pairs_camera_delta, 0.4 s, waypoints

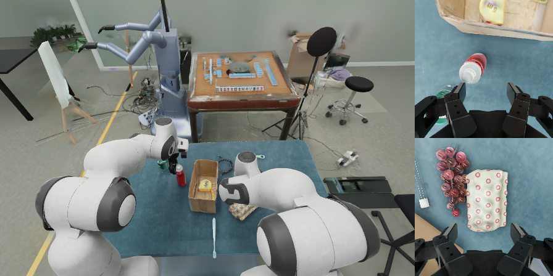R 170 295 1035, 6 68 73, 61 55 -57, 78. L -171 153 1092, 3 68 73, 3 73 -68, 60. Camera 1086, -3 -69 -72

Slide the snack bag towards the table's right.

R: position x=+6 y=+21 z=+23 rotation rx=-0.8 ry=-1.1 rz=+1.1 grip=+1 | L: position x=+10 y=-16 z=+17 rotation rx=-1.2 ry=+0.2 rz=-0.2 grip=-1
